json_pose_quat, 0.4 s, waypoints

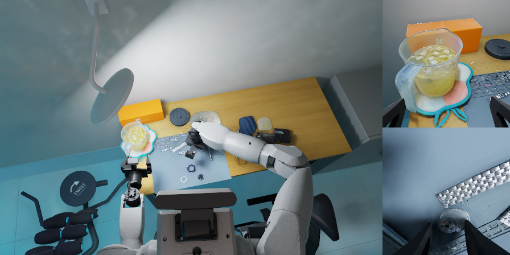R 550 -51 16, -1 -1 -100, 45 90 -2, 36. L 459 239 138, 95 -2 -32, -3 -100 -2, 89. Camera 45 14 1327, 43 -3 -90, -6 -100 0
{"right": {"position": [0.550, -0.051, 0.016], "rotation": [0.004, -0.229, -0.973, 0.008], "gripper": 0.036}, "left": {"position": [0.459, 0.239, 0.138], "rotation": [0.000, -0.813, 0.017, -0.582], "gripper": 0.089}}

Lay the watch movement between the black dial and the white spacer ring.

{"right": {"position": [0.548, -0.050, 0.012], "rotation": [0.006, -0.227, -0.974, 0.008], "gripper": 0.031}}
